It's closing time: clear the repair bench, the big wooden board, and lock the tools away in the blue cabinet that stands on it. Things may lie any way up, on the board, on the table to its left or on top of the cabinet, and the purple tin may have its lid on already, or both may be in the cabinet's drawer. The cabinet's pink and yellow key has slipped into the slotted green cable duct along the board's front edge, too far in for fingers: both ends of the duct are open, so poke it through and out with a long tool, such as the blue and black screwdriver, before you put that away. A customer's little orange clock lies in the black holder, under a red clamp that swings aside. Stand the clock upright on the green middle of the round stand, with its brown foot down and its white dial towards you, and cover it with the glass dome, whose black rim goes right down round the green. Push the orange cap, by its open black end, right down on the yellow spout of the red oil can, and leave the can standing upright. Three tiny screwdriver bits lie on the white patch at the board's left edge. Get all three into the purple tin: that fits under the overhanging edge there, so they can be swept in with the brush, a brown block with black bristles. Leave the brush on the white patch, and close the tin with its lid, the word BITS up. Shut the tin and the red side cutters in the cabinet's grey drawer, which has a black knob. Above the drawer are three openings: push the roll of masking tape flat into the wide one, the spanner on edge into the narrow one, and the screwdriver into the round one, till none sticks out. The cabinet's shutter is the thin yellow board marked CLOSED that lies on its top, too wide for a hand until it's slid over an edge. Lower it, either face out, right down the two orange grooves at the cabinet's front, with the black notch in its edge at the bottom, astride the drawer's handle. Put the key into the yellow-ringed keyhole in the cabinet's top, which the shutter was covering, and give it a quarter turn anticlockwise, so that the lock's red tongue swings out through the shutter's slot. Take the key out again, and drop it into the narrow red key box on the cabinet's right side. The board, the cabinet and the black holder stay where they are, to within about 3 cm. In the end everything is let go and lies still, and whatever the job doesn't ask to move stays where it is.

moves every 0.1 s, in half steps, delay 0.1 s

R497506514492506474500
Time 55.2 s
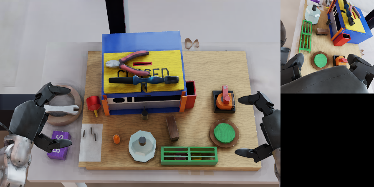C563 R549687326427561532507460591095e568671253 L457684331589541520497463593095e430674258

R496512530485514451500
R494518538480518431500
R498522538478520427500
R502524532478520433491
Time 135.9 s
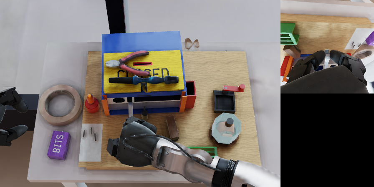C563 R490699322490585551401493491009e553665285 L435674325563574524500469595026e421660252

R499498516
R501498516
R499496518
R501496524
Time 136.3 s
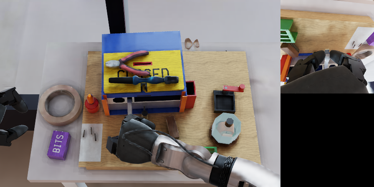C563 R489699324489585551401494489009e552665286 L435674325563574524500469595026e421660252

R500500500500500500494
R500500500500500500494
hold
hold
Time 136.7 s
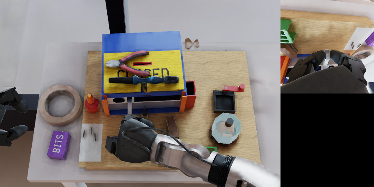C563 R489700324488586550401493488009e551665286 L435674325563574524500469595026e421660252

R502496496500500500494
R504492492502502500494
R504490496
R502490502504504500494
R501494510
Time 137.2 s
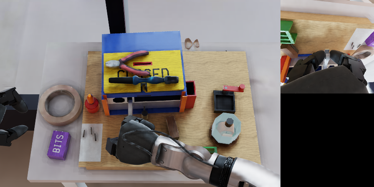C563 R489699323489585551401494489009e552665286 L435674325563574524500469595026e421660252

R501494516
R501494516
R503492520
R500500500500500500494
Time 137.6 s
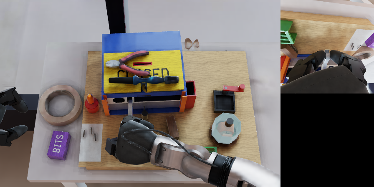C563 R489700323489586550401494487009e551665286 L435674325563574524500469595026e421660252

R500500500
hold
hold
hold
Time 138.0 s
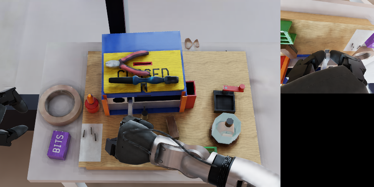C563 R489700323489586550401494487009e551665286 L435674325563574524500469595026e421660252

R504494500
R508490498502504502494
R508488500
R506488502502504502494
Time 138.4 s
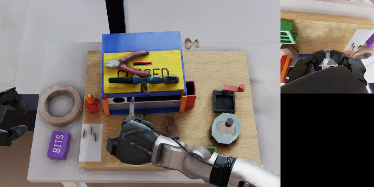C563 R490699323489586551401494488009e552664286 L435674325563574524500469595026e421660252

R503492510
R501494514
R499496518
R501494524
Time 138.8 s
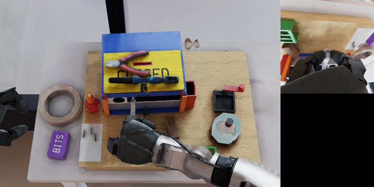C563 R490699323489585551401495488009e552664286 L435674325563574524500469595026e421660252

R500500500500500500494
R500500500500500500494
hold
hold
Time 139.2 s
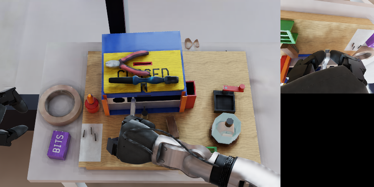C563 R490700323489586550401494488009e552664286 L435674325563574524500469595026e421660252

R500496500502502500494
R498490498504506502494
R496490504504506502494
R497492510
R499498516
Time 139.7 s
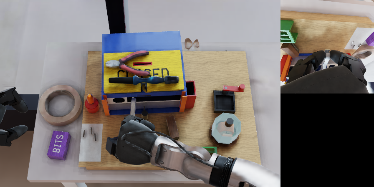C563 R489699323490585551401494490009e552665286 L435674325563574524500469595026e421660252

R501498522
R502494526
R500500500500500500494
R500500500500500500494
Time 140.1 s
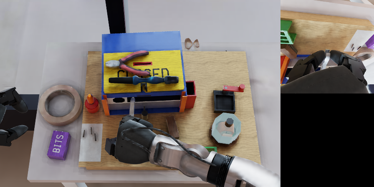C563 R489701323490586549401496487009e551665286 L435674325563574524500469595026e421660252

hold
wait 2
R504496500502502502494
R508492498
R510488497504504504494
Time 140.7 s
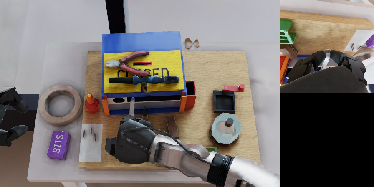C563 R489700323489586550401495488009e551665286 L435674325563574524500469595026e421660252

R508486498504504504494
R504490504
R501494510
R499498514
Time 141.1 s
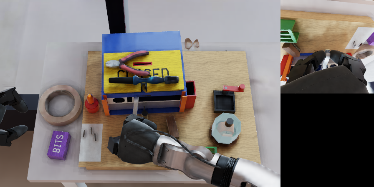C563 R490699323489585551401494490009e552664286 L435674325563574524500469595026e421660252

R499496518
R499494524
R500500500500500500494
R500500500500500500494
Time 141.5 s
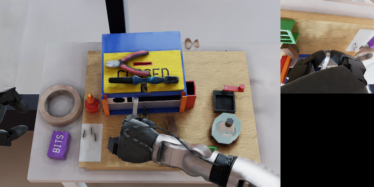C563 R490701324490586550401495488009e552664286 L435674325563574524500469595026e421660252

R500496500
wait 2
R500498494498500500494
R499498488496498500494
R499498488
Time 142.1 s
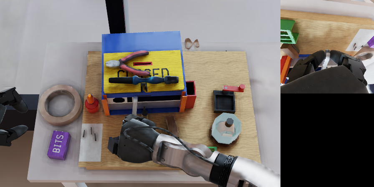C563 R490700324490586550401495488009e552664286 L435674325563574524500469595026e421660252

R499496490486494501494
R498496492478490501494
R498494494472488502494
R500494494470488502494
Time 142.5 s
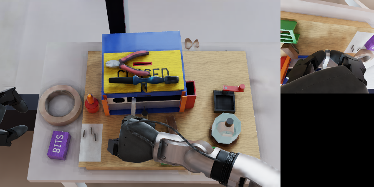C563 R490699322488590543401495484009e552662287 L435674325563574524500469595026e421660252

R498494494468488502494
R498494494468488504494
R496494496474492504494
R500496500482494503494
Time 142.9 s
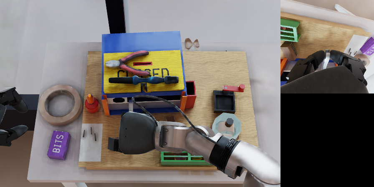C563 R490699322486595527403492478009e550659290 L435674325563574524500469595026e421660252

R498496502490498503494
R498496502494500504494
hold
R498496500
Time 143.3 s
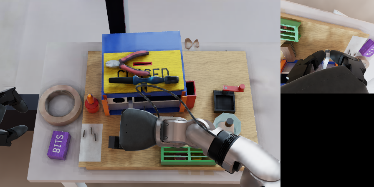C563 R490699322485597522403491477009e549658291 L435674325563574524500469595026e421660252

R498496498
R498496498
hold
hold
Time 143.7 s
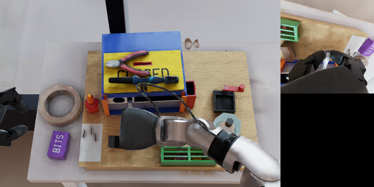C563 R490698323484596521403489477009e549658291 L435674325563574524500469595026e421660252

hold
hold
R500502498496498498494
R500502500494498498494
hold
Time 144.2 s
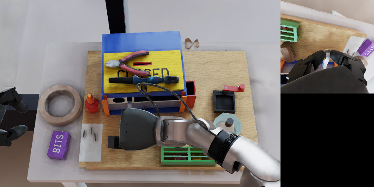C563 R490698322484597519403489477009e548658291 L435674325563574524500469595026e421660252

hold
hold
hold
R498500504
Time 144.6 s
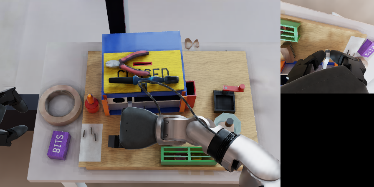C563 R490698322484597518403488477009e548658292 L435674325563574524500469595026e421660252

R498500506
R500500508
R500500508
R500500508
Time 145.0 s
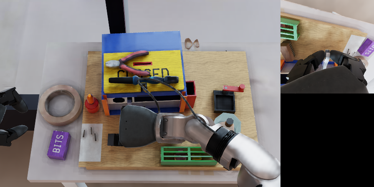C563 R489698323484597518403489477009e547657292 L435674325563574524500469595026e421660252

R500500508
R500500508
R501502510
R499502512
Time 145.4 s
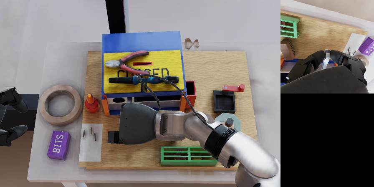C563 R489698325484597518403488477009e546657293 L435674325563574524500469595026e421660252

R501502516
R500500500
R500500500
hold
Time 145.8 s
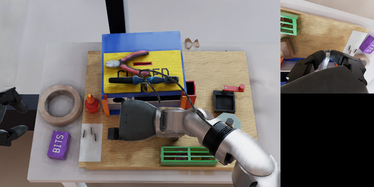C563 R489698326484597517403488477009e545656293 L435674325563574524500469595027e421660252

hold
hold
hold
R500500508
R501500514
